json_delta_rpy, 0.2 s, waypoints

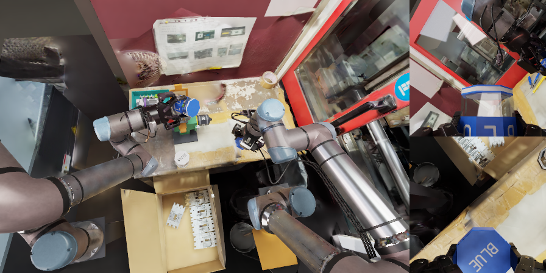R 288 -289 169, -1 1 -100, 68 74 0, 68. L 421 -46 315, 25 -96 -12, -60 -5 -80, 67. Camera 63 10 982, 32 -15 -94, -17 -98 10

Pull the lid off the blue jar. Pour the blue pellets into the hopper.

{"right": {"position": {"x": 0.1, "y": -0.6, "z": 0.3}, "rotation": {"roll": -0.2, "pitch": -0.4, "yaw": 0.3}, "grip": 0.32}, "left": {"position": {"x": 7.7, "y": 5.8, "z": 2.2}, "rotation": {"roll": -8.5, "pitch": 8.3, "yaw": -0.6}, "grip": 0.31}}
